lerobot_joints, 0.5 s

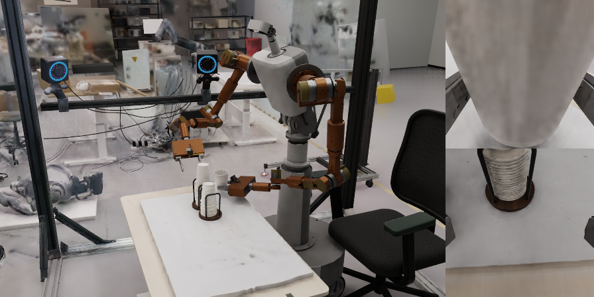R joints 130 -69 -101 -94 70 75 -56, 360 -147 161, 4 74 -67, 100 -6 0, 84. L joints 71 105 -29 -66 -68 -35 68, 214 -91 67, 70 -70 -15, -70 -71 1, 58. Camera 874 1743 976, -32 -88 -34, -94 34 0
{"right_j1.pos": 130.1, "right_j2.pos": -68.7, "right_j3.pos": -101.1, "right_j4.pos": -93.9, "right_j5.pos": 70.0, "right_j6.pos": 75.1, "right_j7.pos": -56.3, "right_grip.pos": 100, "left_j1.pos": 70.6, "left_j2.pos": 104.8, "left_j3.pos": -29.3, "left_j4.pos": -66.3, "left_j5.pos": -67.9, "left_j6.pos": -35.5, "left_j7.pos": 68.5, "left_grip.pos": 70}

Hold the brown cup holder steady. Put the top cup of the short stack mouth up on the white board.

{"right_j1.pos": 130.1, "right_j2.pos": -68.7, "right_j3.pos": -101.1, "right_j4.pos": -93.9, "right_j5.pos": 70.0, "right_j6.pos": 75.1, "right_j7.pos": -56.3, "right_grip.pos": 100, "left_j1.pos": 67.0, "left_j2.pos": 104.6, "left_j3.pos": -25.4, "left_j4.pos": -60.6, "left_j5.pos": -68.3, "left_j6.pos": -39.9, "left_j7.pos": 63.0, "left_grip.pos": 66}
